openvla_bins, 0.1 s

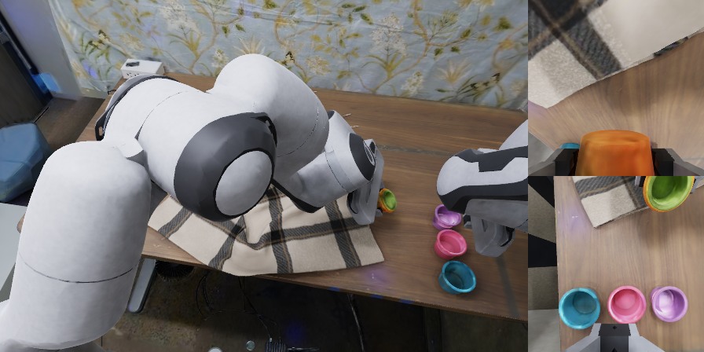R 434 94 714, 2 59 81, 22 -79 57, 0. L 289 62 843, 61 63 48, 33 -75 57, 51. Camera 807, 0 -60 -80

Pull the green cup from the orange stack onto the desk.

119 122 133 128 128 128 0 131 128 127 124 137 119 155
